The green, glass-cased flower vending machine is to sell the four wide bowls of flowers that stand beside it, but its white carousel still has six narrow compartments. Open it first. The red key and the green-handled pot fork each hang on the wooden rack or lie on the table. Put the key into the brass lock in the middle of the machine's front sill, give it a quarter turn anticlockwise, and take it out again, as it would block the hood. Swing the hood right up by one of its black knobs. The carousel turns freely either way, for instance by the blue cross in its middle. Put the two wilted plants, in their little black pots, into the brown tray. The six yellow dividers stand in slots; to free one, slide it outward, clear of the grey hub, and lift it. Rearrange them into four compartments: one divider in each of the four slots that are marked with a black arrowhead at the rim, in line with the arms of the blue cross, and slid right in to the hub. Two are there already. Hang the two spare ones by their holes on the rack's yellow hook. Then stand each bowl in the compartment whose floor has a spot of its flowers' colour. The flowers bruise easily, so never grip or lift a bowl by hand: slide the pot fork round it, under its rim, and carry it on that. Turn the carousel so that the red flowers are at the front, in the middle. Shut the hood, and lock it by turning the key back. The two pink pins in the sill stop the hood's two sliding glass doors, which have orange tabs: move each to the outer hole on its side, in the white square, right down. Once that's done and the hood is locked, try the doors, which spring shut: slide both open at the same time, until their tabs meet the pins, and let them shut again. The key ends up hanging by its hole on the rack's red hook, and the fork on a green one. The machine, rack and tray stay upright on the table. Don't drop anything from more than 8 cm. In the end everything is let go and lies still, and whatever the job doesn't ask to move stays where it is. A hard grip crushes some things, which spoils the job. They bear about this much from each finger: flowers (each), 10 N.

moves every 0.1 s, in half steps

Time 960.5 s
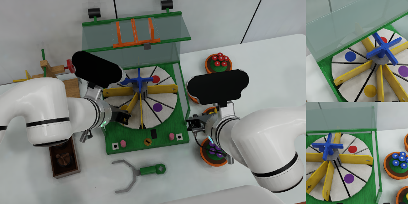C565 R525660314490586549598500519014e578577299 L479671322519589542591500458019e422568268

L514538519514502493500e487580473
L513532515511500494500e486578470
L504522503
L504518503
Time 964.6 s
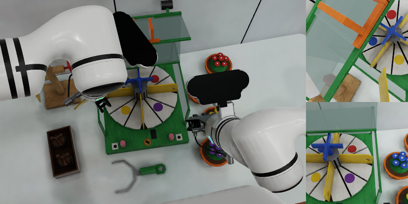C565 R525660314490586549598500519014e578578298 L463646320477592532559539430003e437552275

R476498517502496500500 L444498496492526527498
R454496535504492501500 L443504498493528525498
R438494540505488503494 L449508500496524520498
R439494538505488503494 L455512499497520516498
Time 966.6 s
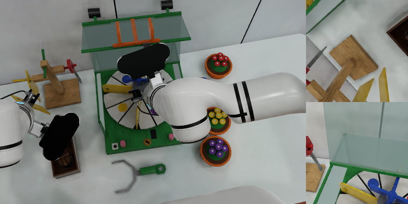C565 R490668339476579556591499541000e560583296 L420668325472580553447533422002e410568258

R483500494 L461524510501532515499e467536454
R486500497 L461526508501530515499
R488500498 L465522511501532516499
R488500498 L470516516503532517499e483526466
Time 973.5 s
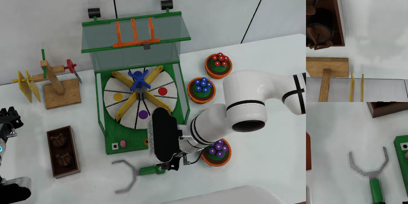C565 R503682295464593498491498600026e580580298 L408670322481558579403500477012e399588223

R505508487498490502500e512518490
R500504488498492502500e513522488
R503506486498494502500
R501506486498492502500
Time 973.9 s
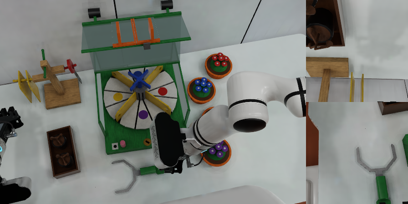C565 R504683293463593495485499599026e582582296 L408670322481558579403500477012e399588223

R501506486498492502500
R500502492
R499500496
Re503510495
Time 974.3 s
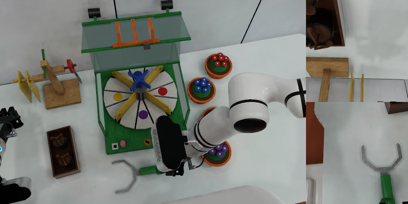C565 R504684292463593494482499598026e583583296 L408670322481558579403500477012e399588223

Re503510495
hold
hold
R496498499
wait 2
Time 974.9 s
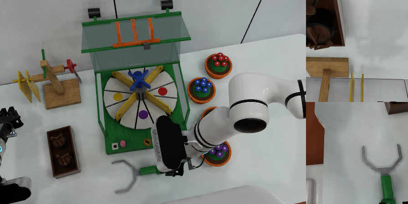C565 R504684292463593494482500598026e583584296 L408670322481558579403500477012e399588223

hold
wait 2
R480516496
R465530493
R465526491
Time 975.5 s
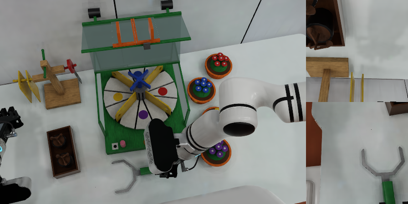C565 R500687291463593494483500598026e579587295 L408670322481558579403500477012e399588223

R473522492
R480524498
R484522497e486528487
R486518497e491526486
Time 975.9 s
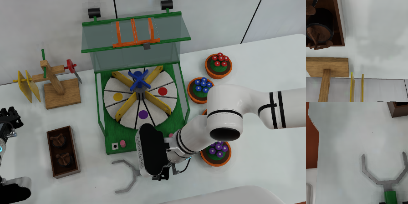C565 R496692290463593494482499598026e575591293 L408670322481558579403500477012e399588223

R495512495
R496510497
R496512501
R496512501
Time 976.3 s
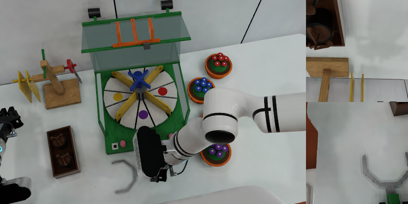C565 R495694290463593494482500598026e574593292 L408670322481558579403500477012e399588223

R496512499
R496512499
R496510499
R498506500500500500474
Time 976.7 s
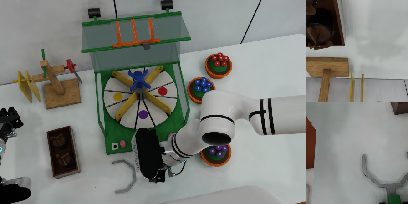C565 R494696290463593494482499598022e573594291 L408670322481558579403500477012e399588223

R500502498500500500474
R500500498500500500483
R500500500500500500483
R502500502500500500483
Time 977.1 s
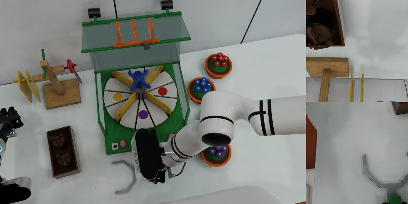C565 R494696289463593493482500598018e573594291 L408670322481558579403500477012e399588223

hold
hold
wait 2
R500480500
R500460500
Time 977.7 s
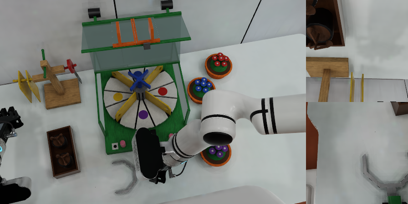C565 R495693289463593493482500598018e574594292 L408670322481558579403500477012e399588223

R506466501507506504490
R516484499513512507490
R537496491514518509490
R547494489518524512490
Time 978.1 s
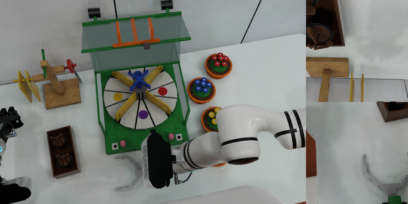C565 R498689288457590506495491599018e583595288 L408670322481558579403500477012e399588223

R564492489516528510490
R570486488512530511490
R548494494507518506490e562532429
R550494494504518503490e556520430
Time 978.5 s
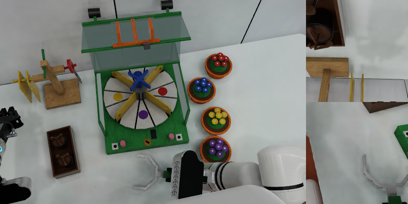C565 R509687286454586520512484598018e600603273 L408670322481558579403500477012e399588223

R556480495504526509490
R559486492503522507490
R562488495499520504490
R564480495499522506490
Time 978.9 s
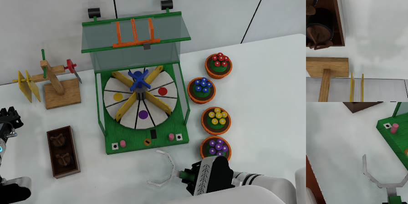C565 R521683285453584528528484595018e612603259 L408670322481558579403500477012e399588223

R570482496501524504490e556478418
R573484495497522504490e551470423
R573482495495522503490
R573484495495522503490
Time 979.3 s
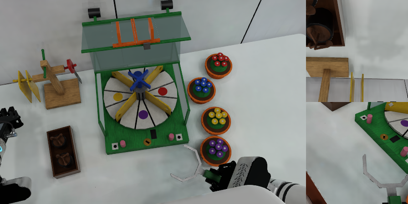C565 R535679284455583534544487589018e622596245 L408670322481558579403500477012e399588223

R573486493494520501490
R577488496492518498490
R573488495490518498490
R569496494489516496490
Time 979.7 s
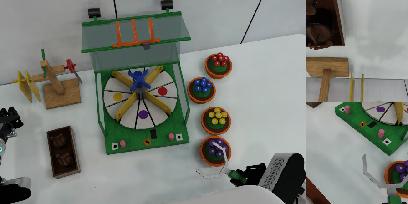C565 R549676283460585535556493583018e629585239 L408670322481558579403500477012e399588223

R560500496489512494490
R549502498489510494490
R536500501491506496490
R526498503495504497490
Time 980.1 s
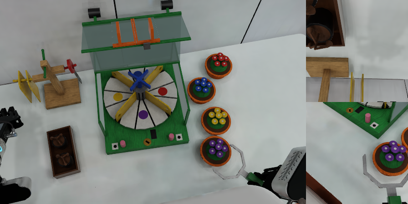C565 R558677282465589530561497579018e631577242 L408670322481558579403500477012e399588223

R523502505495502495490
R518506502493502494490
R516508501495502495490
R512506500496500497490
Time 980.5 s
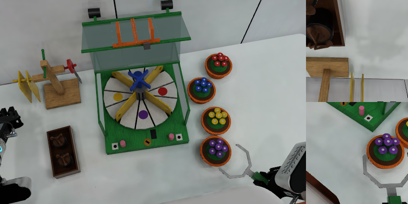C565 R562678282468591527562498578018e631575245 L408670322481558579403500477012e399588223

R512506500495500497490
R512506502495500497490
R512506502497500495490
R508504502496500497490
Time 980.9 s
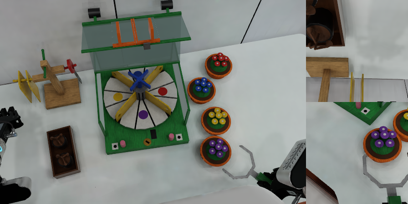C565 R564679282470592524563500578018e631573248 L408670322481558579403500477012e399588223

hold
hold
hold
hold
R497524504
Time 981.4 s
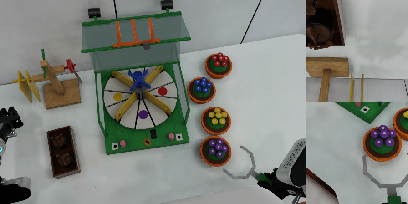C565 R565680282471593523563500578018e631574249 L408670322481558579403500477012e399588223

R494546509
R488552510502500502490
R483548511
R478534510
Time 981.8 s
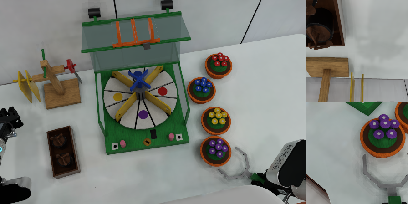C565 R563690284471593524563500578018e628582250 L408670322481558579403500477012e399588223

R470520516
R464508525
R466504526
R464502527
